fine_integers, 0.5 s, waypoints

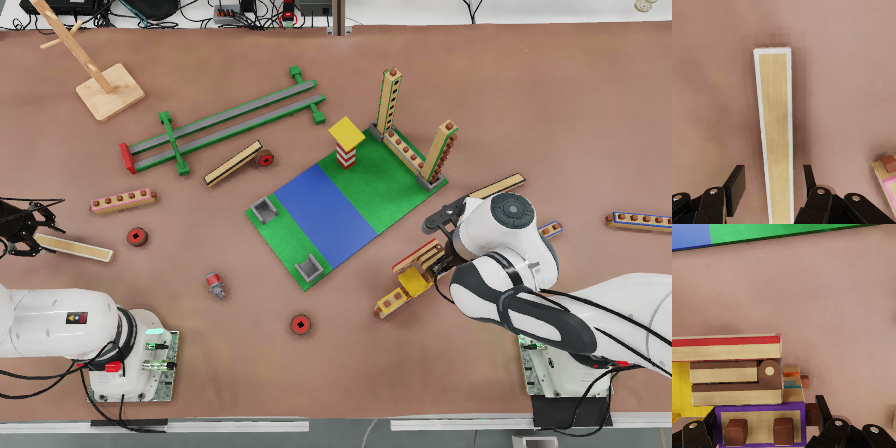R 167 -245 82, 4 3 -100, 54 -84 0, 75. L 242 745 63, -6 -25 -97, 97 -24 0, 51. Camera -87 15 1036, 35 1 -94, -1 -100 -1
16677,-24537,8238,-29958,-8861,-694,7512,24171,74543,6327,23303,18323,-3094,5099

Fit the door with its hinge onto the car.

16761,-24537,7786,-29987,-8863,-689,3554,24164,74515,6344,23285,18328,-3106,5145
